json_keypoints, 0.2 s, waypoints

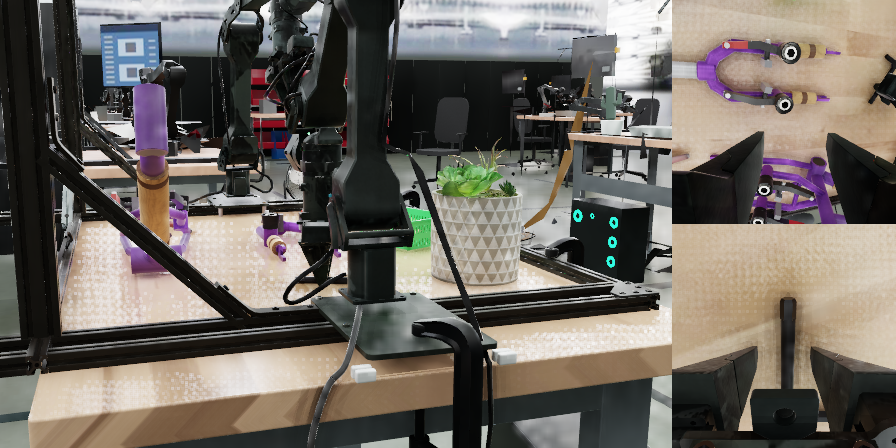R 2 -250 16, 1 -1 -100, 38 93 -1, 39. L 40 93 268, -4 -33 -94, 9 -94 33, 35. Camera -283 -1223 269, 30 94 -17, 95 -30 0
{"right": {"points": [1.1, -248.1, 136.4, -9.1, -277.2, 16.7, 13.2, -222.5, 16.1]}, "left": {"points": [44.0, 133.2, 381.0, 42.1, 67.5, 277.0, 37.3, 119.3, 258.9]}}

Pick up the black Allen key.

{"right": {"points": [1.4, -248.6, 132.2, -9.0, -277.5, 12.4, 13.2, -222.4, 12.0]}, "left": {"points": [44.0, 133.3, 381.0, 42.1, 67.5, 276.9, 37.3, 119.5, 258.8]}}
